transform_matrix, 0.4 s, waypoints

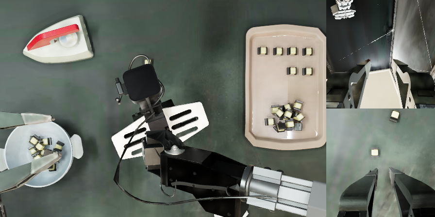R 198 19 56, 41 13 -90, 35 -94 2, 22. L 148 130 368, 19 -93 33, 98 20 0, 42. Camera 145 7 861, 7 0 -100, -1 -100 0
right matrix: 0.843 0.353 0.406 0.198 0.327 -0.935 0.135 0.019 0.427 0.019 -0.904 0.056; gripper: 0.022
left matrix: 0.069 0.980 0.188 0.148 -0.323 0.201 -0.925 0.130 -0.944 0.004 0.330 0.368; gripper: 0.042

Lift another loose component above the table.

right matrix: 0.831 0.352 0.431 0.197 0.312 -0.936 0.163 0.032 0.461 -0.001 -0.888 0.063; gripper: 0.023
left matrix: 0.071 0.981 0.183 0.148 -0.321 0.196 -0.927 0.130 -0.944 0.007 0.329 0.368; gripper: 0.043
